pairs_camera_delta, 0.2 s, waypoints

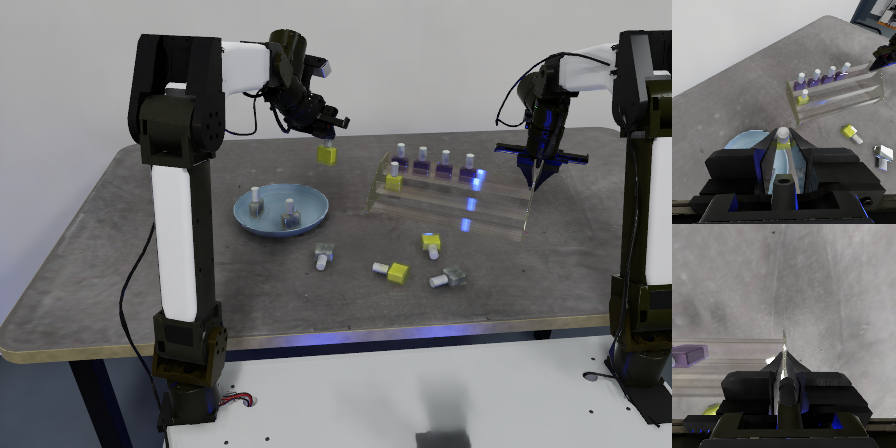R 393 -75 1055, 7 74 67, 93 20 -32, 4. L -16 -169 993, 43 29 85, 79 33 -51, 15. Camera 581, -1 -85 -53

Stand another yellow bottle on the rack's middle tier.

R: position x=+0 y=+0 z=+0 rotation rx=+0.1 ry=-0.1 rz=-0.1 grip=-4 | L: position x=+26 y=-8 z=+8 rotation rx=+0.9 ry=-3.0 rz=-1.7 grip=-15
